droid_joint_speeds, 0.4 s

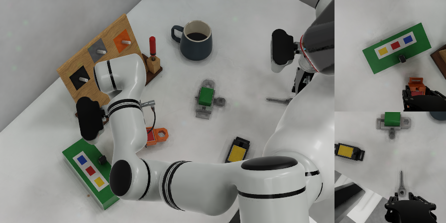R joints 36 72 10 119 39 -59 -123, 142 -238 45, 0 0 -100, 54 -84 -1, 32. L joints -52 -109 -73 -61 -46 86 90, 369 134 57, -2 -13 -99, 82 -56 6, 42. Camera -31 463 1079, 33 -37 -87, -75 -66 0

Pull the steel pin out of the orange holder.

[0.00, 0.00, 0.00, 0.00, 0.00, 0.00, 0.00, 0.46, -0.03, 0.02, 0.18, -0.14, -0.05, 0.08, 0.48, 0.52]
